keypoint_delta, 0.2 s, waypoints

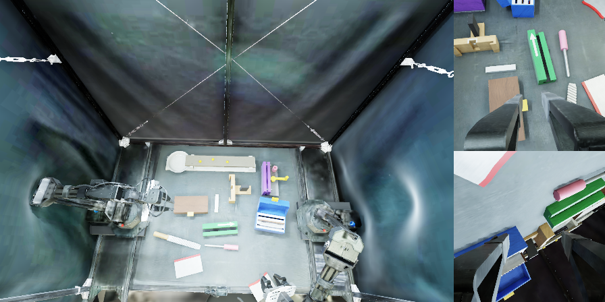R 191 1156 -31, -45 66 60, -86 -49 -11, 50. L -205 938 219, 76 65 -4, -6 1 -100, 18. Camera 1239, 1 90 44, 100 -2 0

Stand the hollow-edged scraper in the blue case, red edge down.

R498512474462476510486459511 L500500500499500495500500504
